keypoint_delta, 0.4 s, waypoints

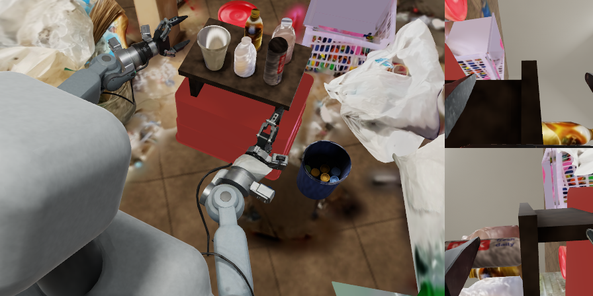R 159 880 573, 51 0 86, 1 100 0, 101. L -107 880 907, 81 0 59, 0 -100 0, 100. Camera 1253, 0 88 48, 100 0 0

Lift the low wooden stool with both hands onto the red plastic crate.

R499500497500495501499504501 L496499498500496501500505501
